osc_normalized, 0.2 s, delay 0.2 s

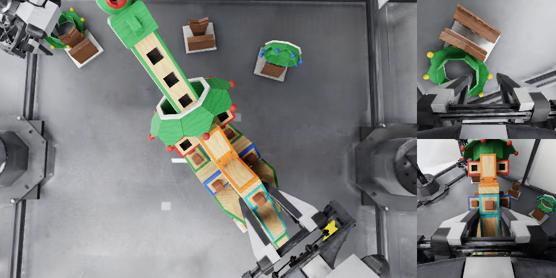R -48 -80 306, 72 59 -35, 63 -77 -1, 31. L 278 362 32, -13 -17 -98, -94 34 6, 43. Camera -7 -11 712, 9 -1 -100, 2 -100 1

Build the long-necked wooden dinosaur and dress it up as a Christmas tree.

[0.000, 0.000, 0.000, 0.000, 0.000, 0.000, 1.00, 0.002, 0.003, -0.003, 0.000, 0.000, 0.000, 1.00]
